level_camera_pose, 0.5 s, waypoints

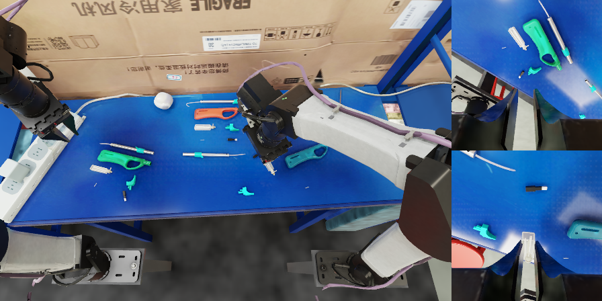R 95 629 255, -12 98 16, 88 3 48, 13. L -359 513 273, -11 98 14, 72 -1 70, 19. Camera 702, -1 91 41, 100 1 0
R524657314488598516588503548013 L410628318489598514572499570019

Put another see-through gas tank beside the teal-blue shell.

R531656313489598517559493580000 L410628318489598514572499570018
